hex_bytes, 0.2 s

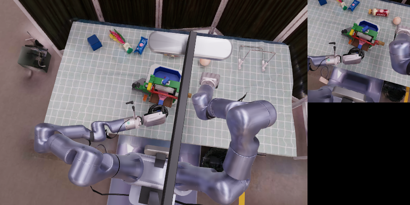R 224 936 335, -36 92 -16, 26 27 93, 36, tips -29 93 115, -48 121 138, -41 79 80, -55 82 68, -71 77 58. L 31 1006 282, 21 64 74, 96 -1 -27, 21, tips 9 101 119, 30 115 147, 33 77 94, 46 80 80, 63 78 73. Camera 1177, 0 96 28, 100 0 0

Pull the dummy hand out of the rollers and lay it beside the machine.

80080080080080080096F80080080080080080080080080080080080080080080077980374C800800800FFF800800800800800800800800800800800800800800800
